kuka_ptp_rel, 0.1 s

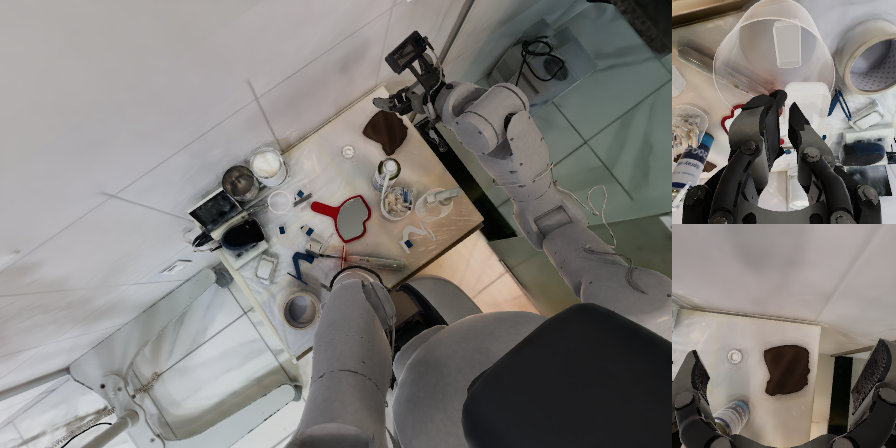R joints -53 -65 80 -111 -64 11 80, 559 -243 253, 79 12 -60, 15 -99 0, 121. L joints -71 -97 57 -131 72 -16 17, 237 90 158, 0 0 -100, 16 99 0, 1. Camera 313 74 995, 9 -6 -99, -57 -82 0

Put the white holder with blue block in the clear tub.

L: PTP_REL {A1 0.17, A2 -0.12, A3 -0.56, A4 0.12, A5 -0.97, A6 -0.47, A7 -0.34}
L: GRIP(0.0)
